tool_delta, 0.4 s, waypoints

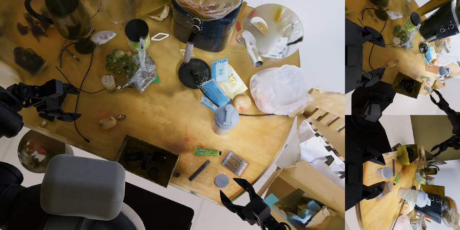R 202 1344 86, -56 50 66, 76 -1 65, 61. L -335 1237 366, 57 81 12, 15 4 -99, 73. Camera 1410, 0 97 26, 100 0 0

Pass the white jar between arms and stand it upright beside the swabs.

R543498448501499500501 L500500500500500500501
